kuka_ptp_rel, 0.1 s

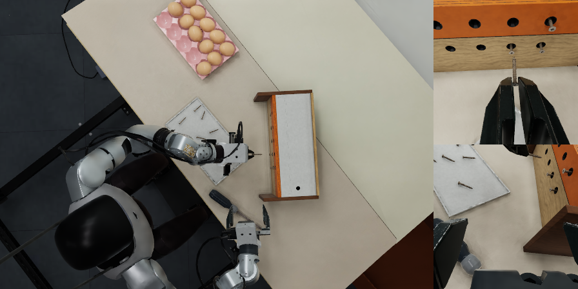R joints -7 -48 -10 -16 23 23 56, 282 -163 113, 50 71 -49, 85 -50 16, 82. L joints -54 18 -31 -1 -55 59 27, 374 -43 96, 69 -47 -54, -56 -83 0, 5. Camera 288 -3 1221, 2 3 -100, 83 -56 0

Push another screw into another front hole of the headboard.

L: PTP_REL {A1 -0.48, A2 -0.59, A3 0.10, A4 0.95, A5 0.22, A6 -0.33, A7 0.21}
L: GRIP(0.0)
